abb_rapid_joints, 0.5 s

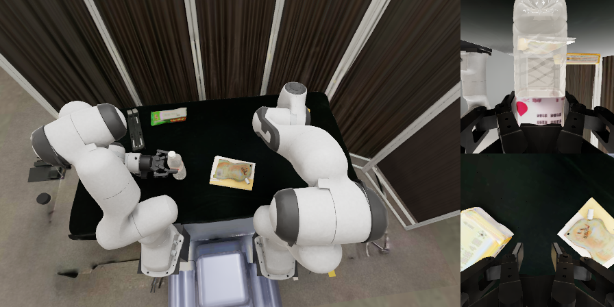R joints -7 -24 7 -153 4 129 101, 386 -249 230, 0 0 -100, -53 85 0, 38. L joints 26 21 8 -148 -59 91 -54, 311 212 122, 5 -98 -17, 100 5 0, 56. Camera -175 -42 1151, 47 0 -88, 2 -100 1
T_ROB_R: MoveAbsJ [-6.9,-23.6,7.2,-153.0,3.6,129.4,100.8], vmax, fine, tool0;
T_ROB_R: g_MoveTo 38.1;
T_ROB_L: MoveAbsJ [25.6,20.8,8.5,-147.8,-58.7,91.3,-53.5], vmax, fine, tool0;
T_ROB_L: g_MoveTo 55.9;

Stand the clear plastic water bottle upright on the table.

T_ROB_R: g_MoveTo 37.8;
T_ROB_L: MoveAbsJ [25.5,20.4,8.9,-148.0,-58.6,91.2,-53.6], vmax, fine, tool0;
T_ROB_L: g_MoveTo 16.2;
